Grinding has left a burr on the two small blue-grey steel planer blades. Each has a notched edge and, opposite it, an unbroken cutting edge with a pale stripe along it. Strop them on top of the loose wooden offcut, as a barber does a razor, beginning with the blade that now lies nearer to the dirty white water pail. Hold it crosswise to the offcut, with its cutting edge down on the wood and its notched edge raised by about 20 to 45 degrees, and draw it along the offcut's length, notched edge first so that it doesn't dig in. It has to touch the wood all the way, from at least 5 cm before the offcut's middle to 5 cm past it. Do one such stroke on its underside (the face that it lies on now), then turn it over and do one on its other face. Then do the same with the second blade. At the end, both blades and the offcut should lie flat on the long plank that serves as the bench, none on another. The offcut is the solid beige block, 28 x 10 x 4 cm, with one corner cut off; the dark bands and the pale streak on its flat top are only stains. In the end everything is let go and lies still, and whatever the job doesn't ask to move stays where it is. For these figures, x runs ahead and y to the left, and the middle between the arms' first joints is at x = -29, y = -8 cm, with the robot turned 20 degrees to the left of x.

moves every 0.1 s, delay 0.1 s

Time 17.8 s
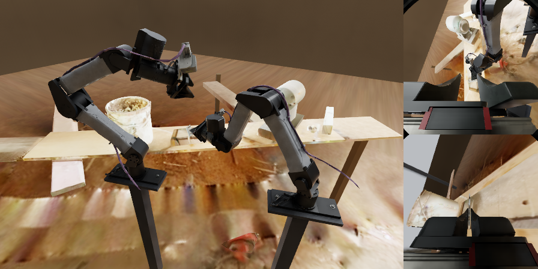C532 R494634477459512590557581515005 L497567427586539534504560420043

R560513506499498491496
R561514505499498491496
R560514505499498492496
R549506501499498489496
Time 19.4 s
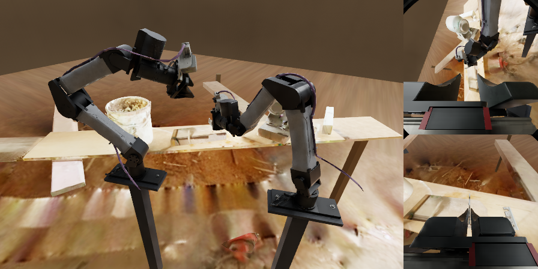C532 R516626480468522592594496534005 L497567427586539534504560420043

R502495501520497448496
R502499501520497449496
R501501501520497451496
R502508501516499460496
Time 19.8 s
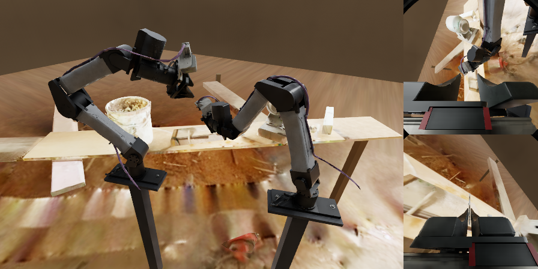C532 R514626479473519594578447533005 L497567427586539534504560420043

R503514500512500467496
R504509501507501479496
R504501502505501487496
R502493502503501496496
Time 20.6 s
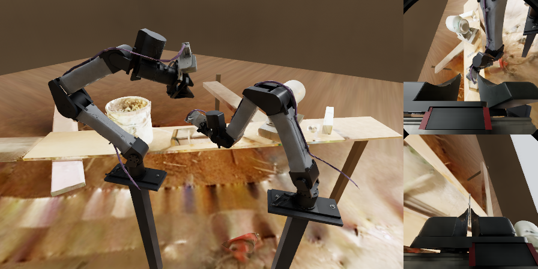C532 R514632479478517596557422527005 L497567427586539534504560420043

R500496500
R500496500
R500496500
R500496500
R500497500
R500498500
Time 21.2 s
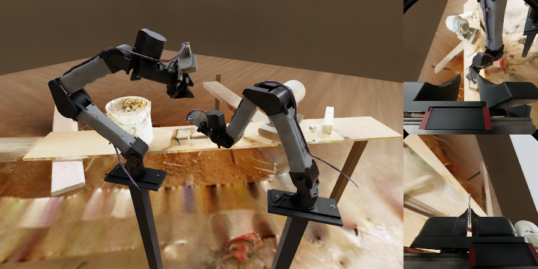C532 R514631480478517596557422526005 L497567427586539534504560420043

R500498500
R500498500
R500498500
R500498500
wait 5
R499507499
R498515498
R496526496499501498496
R494537495498501496496
R484529493497501496496
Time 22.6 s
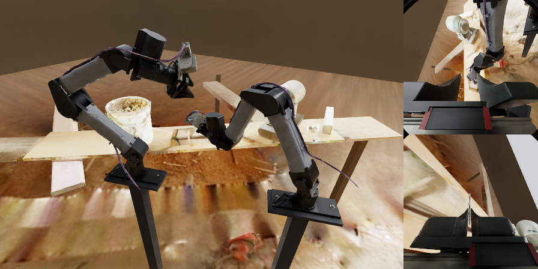C532 R513633479478514597559423524005 L497567427586539534504560420043

R475521492497501496496
R461521487496499496496
R454520485496498497496
R452520484496498497496
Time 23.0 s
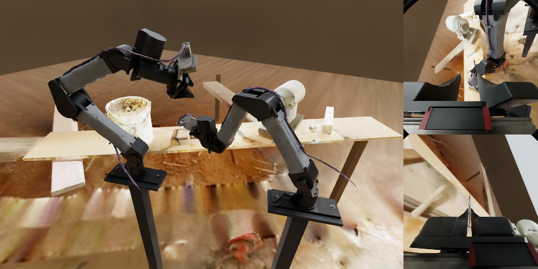C532 R503634478481513597559422522005 L497567427586539534504560420043

R452520484496499498496
R453519485496500498496
R453519485496500498496
R456519486497500498496
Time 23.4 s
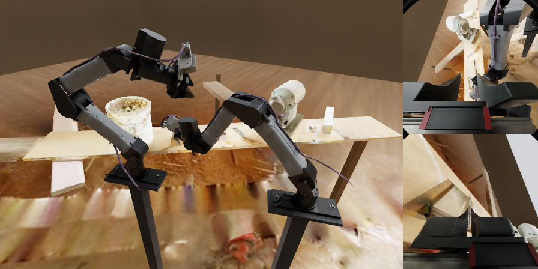C532 R486634475480514597558422523005 L497567427586539534504560420043

R458519487497499498496
R471490491496498505496
R482461495495497513496
R509460503495504514496
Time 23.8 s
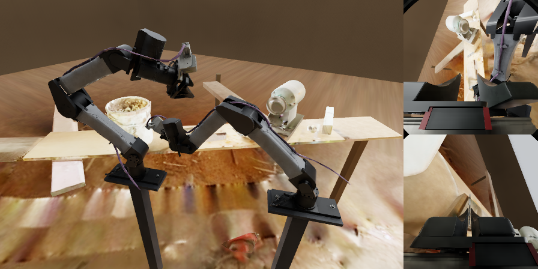C532 R474634471479517596558423526005 L497567427586539534504560420043

R528461509495510515496
R553470518497520514496
R576487526497528510496
R594500532497535507496
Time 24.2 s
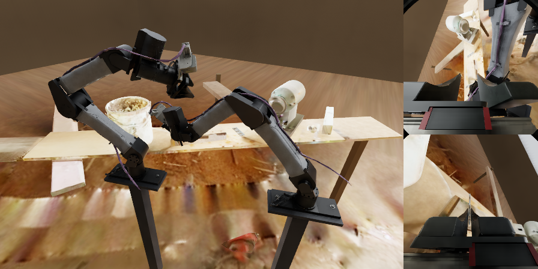C532 R480624473485519597570433524005 L497567427586539534504560420043

R600503531497538506496
R597493530499538510496
R592481531503538513496
R591483530504537513496
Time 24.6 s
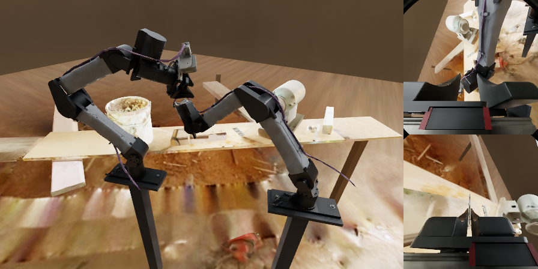C532 R509628483521526594575434502005 L497567427586539534504560420043

R590488530505537512496
R589495529505535510496
R588501529506534509496
R587504528506532507496
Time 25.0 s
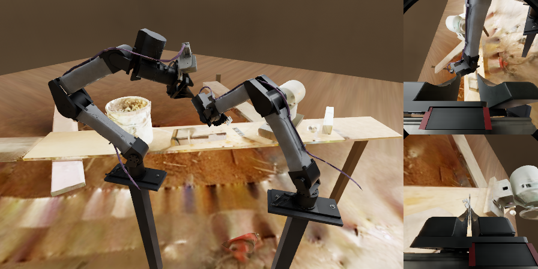C532 R539627492553530580574437475005 L497567427586539534504560420043

R588509527505531505496
R582515524503528503496
R575518521503525502496
R552531512502517501496
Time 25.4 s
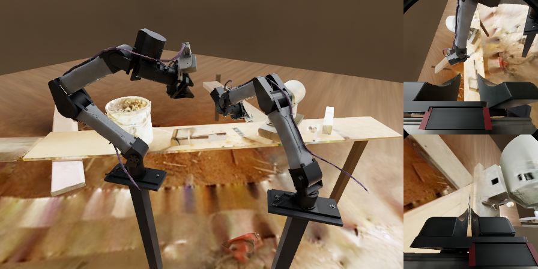C532 R567629501573532560565442451005 L497567427586539534504560420043

R533544502500511499496
R517543497498506497507
R509538494497503496500
R507521496498502496514
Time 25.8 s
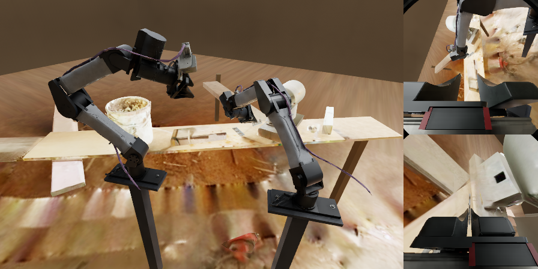C532 R577638504579533552561446442005 L497567427586539534504560420043

R506508497498502496510
R502503498497502496517
R498502501497501496510
R492498506498501497509
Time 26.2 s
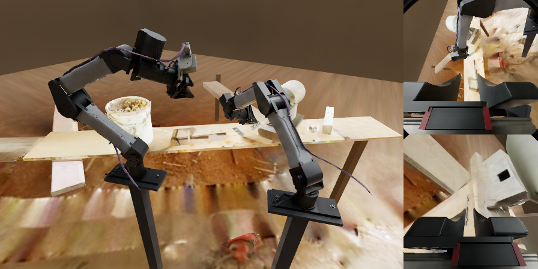C532 R577639505579533552561446441023 L497567427586539534504560420043

R487495507498500497500
R484485508497498499500
R484475507496496501500
R484467502493490506500
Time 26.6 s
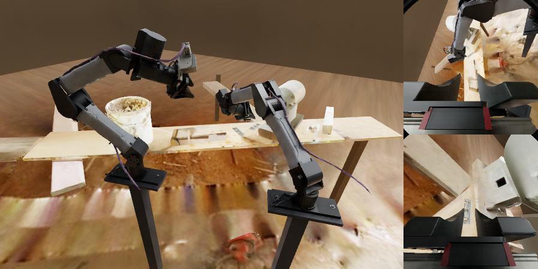C532 R572633508578533553561445443028 L497567427586539534504560420043

R485465497490485511500
R483474491483476517515
R481479487480469521515
R476493485475463524518
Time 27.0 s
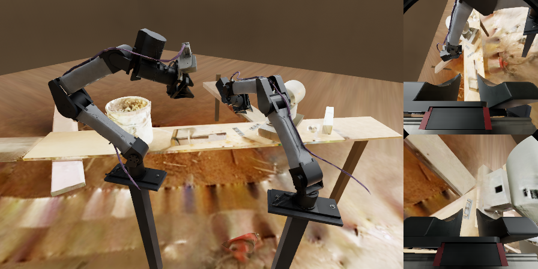C532 R566624508564547561576451457039 L497567427586539534504560420043

R473507481471459525510
R471514484470457526506
R466514486472455528500
R465526488475459527500
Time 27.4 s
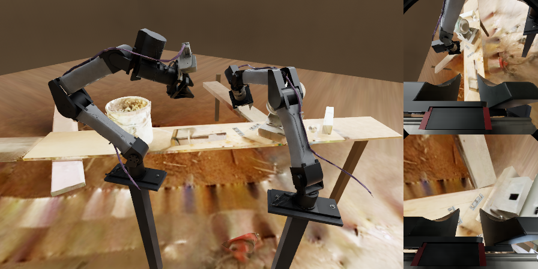C532 R559623504526574562595469498052 L497567427586539534504560420043

R464536491479463526500
R474553487481473518500
R484566483482481511500
R493552485487488506500
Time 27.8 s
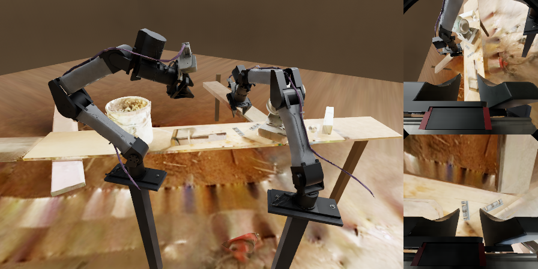C532 R550630503490586551595494529052 L497567427586539534504560420043

R500535486490492503500
R500515495496497501500
R499504502499500501500
R500505501
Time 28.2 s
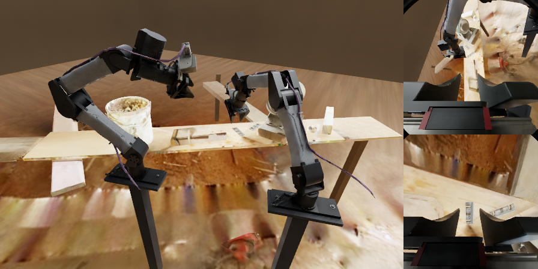C532 R548637502484587546594499535052 L497567427586539534504560420043

R501505501
R502506500
R502507499
R502507499
R502508499
R502507499
R502508499
R502508499
R503508499
R503508499
R502508499
R502508499
R505510492497499500500
R507513485496498500500
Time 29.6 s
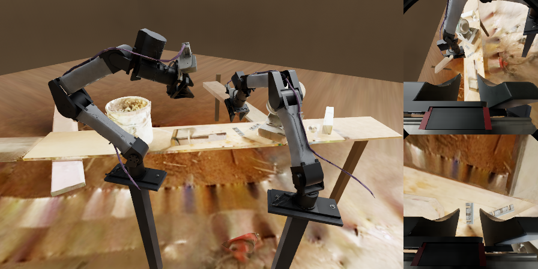C532 R548636502484587547594499535052 L497567427586539534504560420043

R508522480495497500500
R508524478495496501500
R506523484496496501500
R505524486496496501500
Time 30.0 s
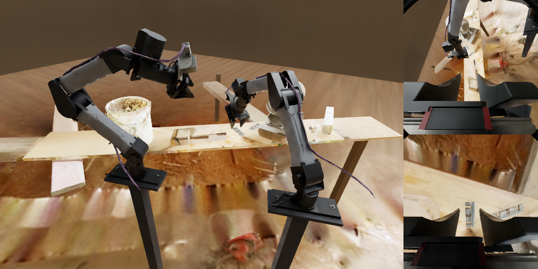C532 R549645498484588544594499535052 L497567427586539534504560420043

R505527488496496500500
R506533486494497500500
R507532483492497499476 L500500506497494494500
R508532481491497499476 L499501512494488489500
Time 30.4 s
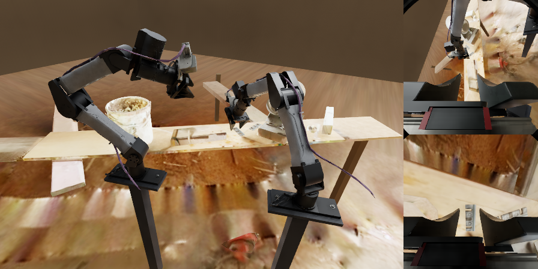C532 R548646500482586547593499536048 L498567427586539534504560420043

R509532479490497498467 L501509520490480482500
R508532479490497498480 L501516528487473477500
R508532478489498498474 L501526532484468474500
R508532478489498498474 L501529534483465473500
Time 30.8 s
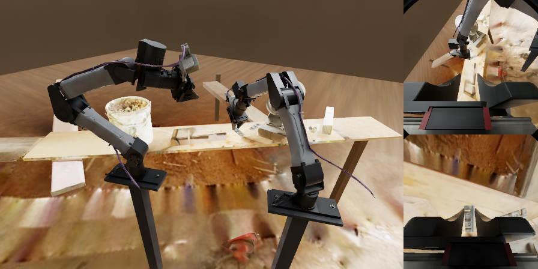C532 R548646500482586548593499536027 L500570433585525546530550418043

R506511485492498499474 L500531535482464472500
R504490492495498500490 L500532536482463472500
R500466494496499503490 L499533536481463472500
R495444500499500506490 L500534535481463471500
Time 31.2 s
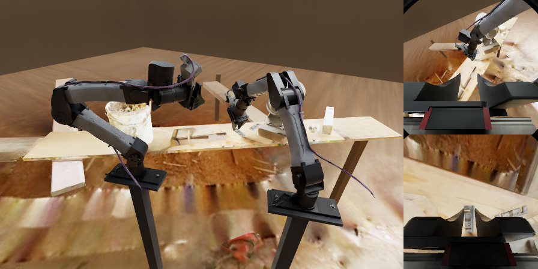C532 R549646498483589543593500536027 L504580443570512570567521429043

R484439500499502516490 L499532535482463469500
R475444494497504524490 L499531534483463468500
R467461479490506533490 L500525534483463466500
R462473469484508539490 L503519533484463463500
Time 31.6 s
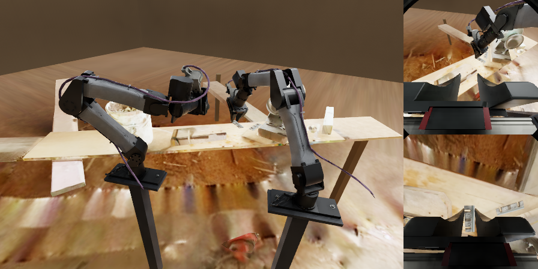C532 R544633497473587541593512534027 L506593453543513589590492457043

R456476462481508543490 L505514533485462459500
R452476458479508545490 L508509533487462455500
R450474456478506544490 L513512532490464454500
R451471454477504543490 L517515530493467454500
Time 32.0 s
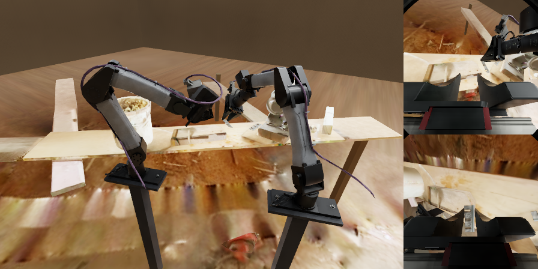C532 R531628490444575536583551522027 L506606463511524596595470497043

R461470458480502535490 L523513520497478461500
R468472460483500527490 L526510511501487468500
R479477469487499517490 L519500505502493479500
R489483478491498510490 L513494504502496487500
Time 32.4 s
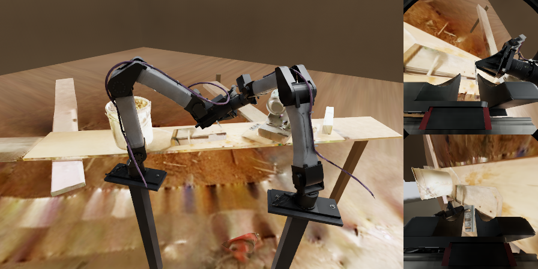C532 R520622483425558532563577510027 L511615468497530595582446519043

R496495491494499505490 L507490503502498493500
R498505500496500502490 L503492502501499499500
R498505501 L503492502
R499506500 L504491502
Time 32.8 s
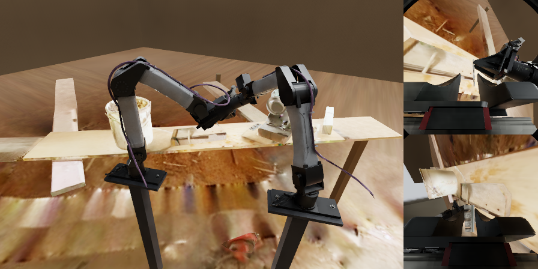C532 R518620482423556531560580505027 L512615468497530595579442521043

R499505500 L505491502
R499505500 L505492502
R499504500 L505492502
R499504500 L505492502
R499504500 L505492502
R499504500 L505492502
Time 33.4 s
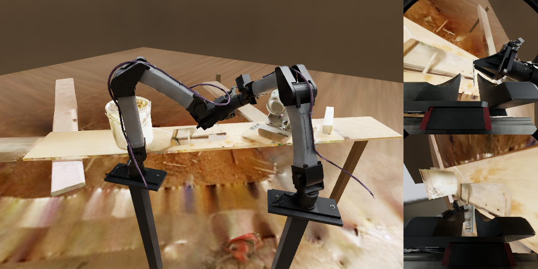C532 R518620482423556530560580505027 L512615468497530595579442521043

R499504500 L504493502
R499504500 L501496501
R499504500 L500498501
R499503499
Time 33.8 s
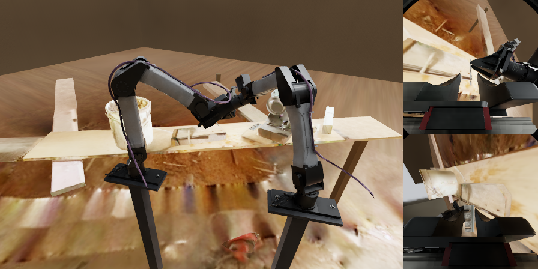C532 R518621482423556530560580504027 L513614468497530595578441521043

L500498501
hold
L500498501
L500498501
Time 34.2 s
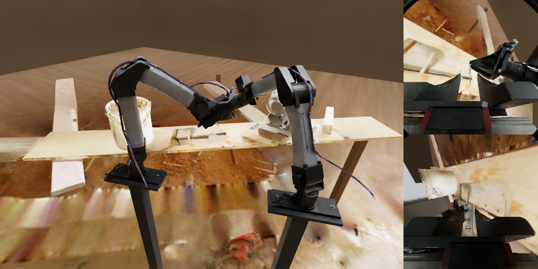C532 R518621482422555529559581504027 L513614468497530595578442521043

L500498501
L500498501
L500498501
L500498501
L502502509501496499500
L504506516501492498500
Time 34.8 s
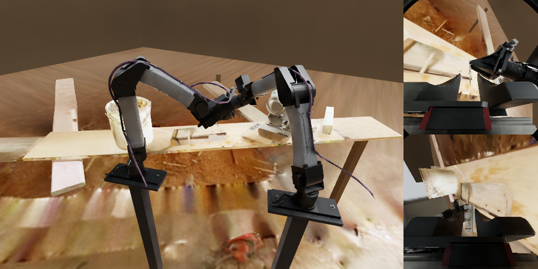C532 R517621482422555529559581505027 L513614469497529596578441521043

L508512516500492497500
L511514512499495494500
L507508507500497495500
L503503505500498496500
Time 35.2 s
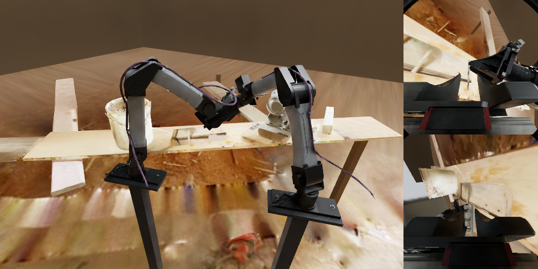C532 R517621482422555529559581505027 L516618472491530595577441526043

L502501501499500499500
L501502498499502503500
L501502497499502503500
L500502498499502503500
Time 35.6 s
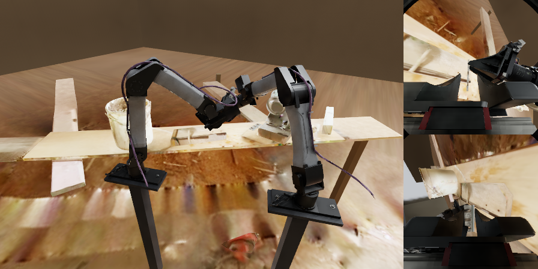C532 R517621482422555529559581504027 L517618472491530595576441526043

L500502499499501502460
L499502499499501502460
L500502499499501502477
L501502499499501501495
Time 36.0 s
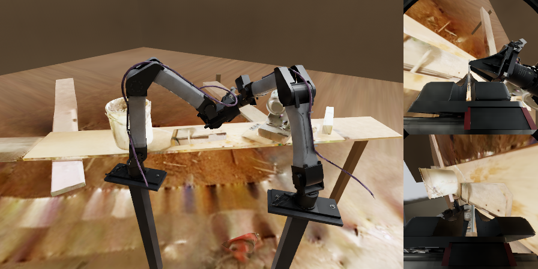C532 R517621482422555529559581504027 L516618472491530595577442526005

L501502499499501501496
hold
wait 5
R500501500500500500518
R500501500500500500518
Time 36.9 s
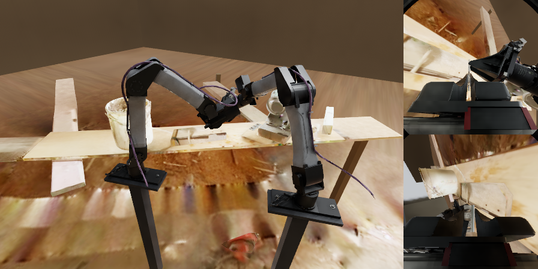C532 R517621482422555528559581504028 L516618472491530595578443526005

R500500500500500500516
hold
R509495504501499500500 L499498501
R517490508501498500500 L499498501
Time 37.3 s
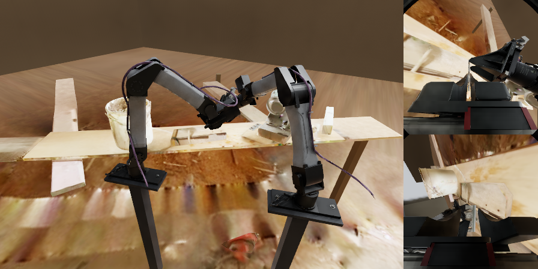C532 R517621482422555528559581504044 L517619472491531595578444526005

R531479521503498500500 L492501508505498497496
R543472532506499500500 L485504515508496494496
R550467539510500499500 L475521520511495493495
R552465539512500498500 L470530526514493490495
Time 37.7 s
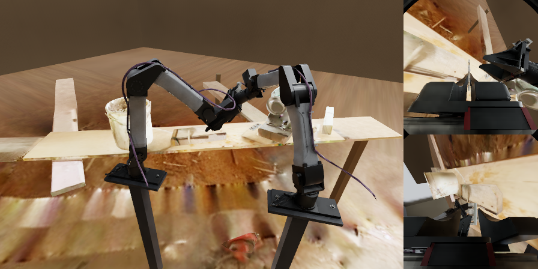C532 R528614488423557529560580501044 L519620475495527596570432523005

R539472530511498499500 L470531517510494496495
R528481522509497500500 L469537507504494507495
R513493510505497500500 L478524502501496508495
R504500503503497500500 L484510502501497505495
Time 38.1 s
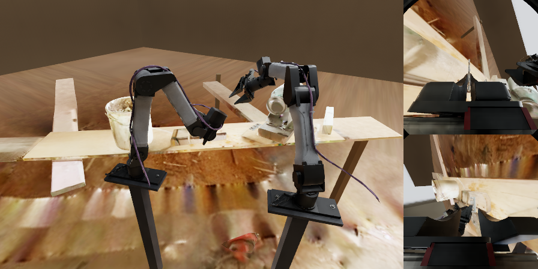C532 R542604499424555535561579507044 L514628480494517598559421517005

R497502501501498500500 L495502500500499502495
R494502502501500499500 L503500499499502501495
R495503502 L503500499
R496503501 L503500500
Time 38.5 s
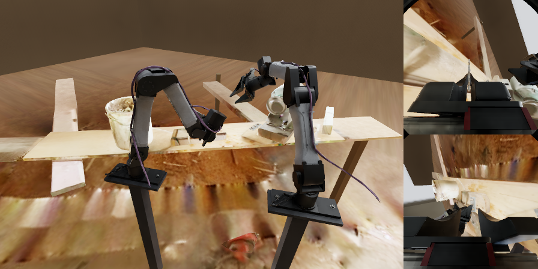C532 R543604499424555536561579508044 L514629480494516598561422517005

R496503500 L502499500
R496503500
R496503500
R496503500
R496503500
R496503500
R497503499
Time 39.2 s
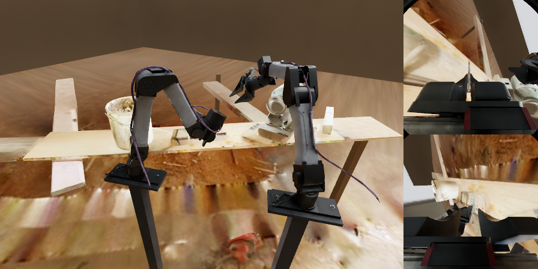C532 R542604500424555536561579509044 L514629480494517598561423517005

R499503499
R500503499
R500503499
R500503499
R500503499
R500503499
R500503499
R500503499
R500503499
R500503499
R500503499 L494509499501498499495
R500503499 L488519499501497499495
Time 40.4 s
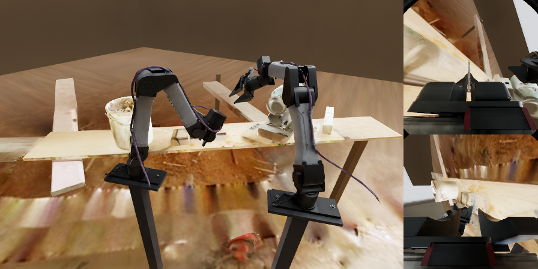C532 R542604500425555536562578509044 L514629480495517598561423517005

R500503499 L483529499501496499495
R500503499 L476540498500495503495
R500502499 L468529496500495503495
L462514496500495502495
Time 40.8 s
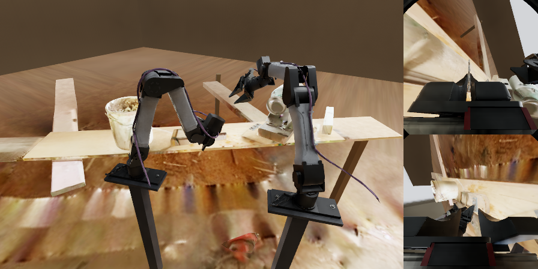C532 R542605500425555536562578508044 L513634480495516599556419516005

L449511493500493505495
L439511490499491506495
L436511488499491506495
L435511487499490505495
